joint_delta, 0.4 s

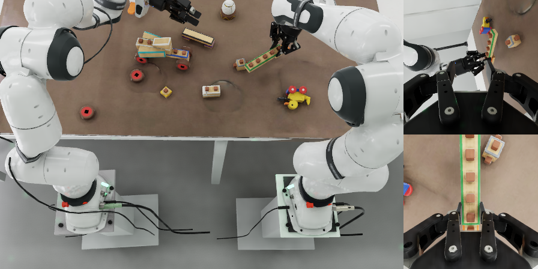R joints -14 -2 21 -131 19 125 -128, 482 -288 74, -11 23 -97, 83 56 4, 32. L joints -8 24 -13 -99 -69 92 -139, 513 3 207, -41 -88 -24, 23 15 -96, 51. Camera -275 -21 1153, 36 0 -93, 1 -100 0

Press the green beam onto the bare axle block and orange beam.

R508437519450540531705468 L500500500500500500500499
